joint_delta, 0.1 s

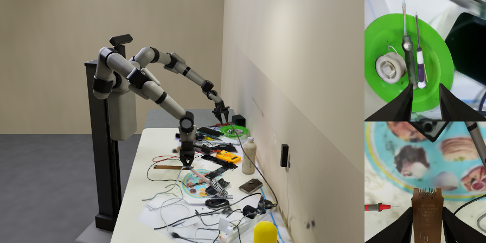R joints -77 23 -105 -62 119 45 12, 431 -180 58, 1 1 -100, 27 -96 0, 34. L joints -41 72 -56 -82 -3 -5 -39, 456 429 75, 34 -12 -93, -94 -7 -34, 30. Camera 938 -1578 827, -34 88 -34, 93 36 0

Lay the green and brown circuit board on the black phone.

R472458524503483528492466 L434557421349484591501525
